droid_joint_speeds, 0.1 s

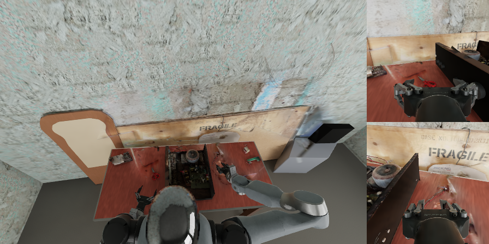R joints -135 -19 55 116 88 5 21, 496 -291 108, 74 23 -63, 33 -94 4, 41. L joints 137 -79 -36 -134 -10 -5 3, 289 214 124, 94 -15 -31, -16 -99 1, 102. Camera -71 -22 1244, 66 2 -75, 5 -100 1

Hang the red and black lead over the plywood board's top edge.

[0.11, 0.33, -0.25, 0.06, -0.39, -0.04, -0.37, 0.60, 0.00, 0.00, 0.00, 0.00, 0.00, 0.00, 0.00, 0.00]
